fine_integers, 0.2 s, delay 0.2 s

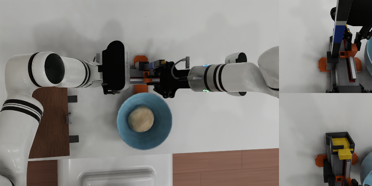R 332 -1 90, -1 50 -87, -100 -3 -1, 11. L 341 80 44, 1 -54 -84, -100 -3 0, 44. Camera 303 205 854, 0 -22 -98, 1 -98 22
33217,-105,8972,-19519,19000,5168,1085,34094,7997,4380,19294,-18769,5606,4400

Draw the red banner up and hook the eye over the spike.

33210,-15,12607,-19518,19006,5168,0,34072,7891,4471,19276,-18744,5636,18
